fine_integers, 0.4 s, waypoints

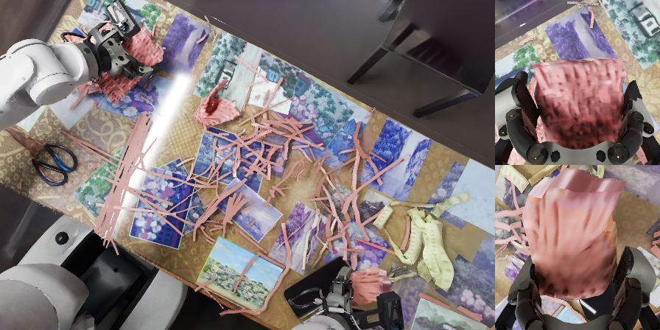R 437 -540 86, 50 -27 -83, -68 -72 -17, 94. L 600 169 88, 70 -19 -69, -31 -95 -5, 104. Camera 493 -207 879, 4 3 -100, 59 -81 0
43656,-54022,8564,27144,-11598,9080,9408,60000,16932,8778,27740,-4683,12093,10382

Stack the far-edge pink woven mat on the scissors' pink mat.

43703,-50894,9670,27609,-9431,10466,8818,58008,22293,8703,27195,-5804,11937,9784
